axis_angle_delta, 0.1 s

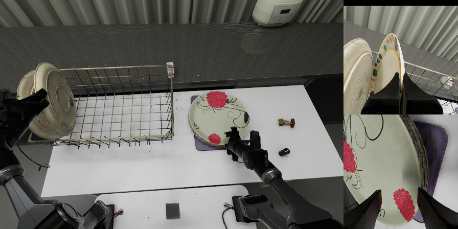R 272 -264 90, 60 6 -79, -79 -4 -61, 50. L 373 422 371, 96 -10 -27, 0 -94 35, 3. Camera 4 5 865, 47 -3 -88, -6 -100 0

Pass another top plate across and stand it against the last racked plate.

right position: -0.8 -0.4 -2.0; rotation: -0.45 0.85 0.27 5.3; gripper: 5.1
left position: 0.2 -0.4 -0.1; rotation: -0.92 -0.17 -0.36 5.4; gripper: 0.0
